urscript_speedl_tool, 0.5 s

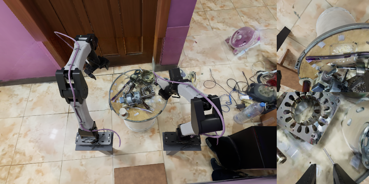R 118 895 448, -40 88 27, 66 7 75, 17. L -242 798 534, 12 99 -8, 69 -3 72, 89. Camera 968, -2 89 45, 100 2 0

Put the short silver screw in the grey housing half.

speedl(in_tool([0.000, -0.097, 0.016, 0.14, 0.08, -0.14]), a=5) # right
rq_move(204) # right
speedl(in_tool([0.000, 0.000, 0.000, 0.00, 0.00, 0.00]), a=5) # left
rq_move(0) # left
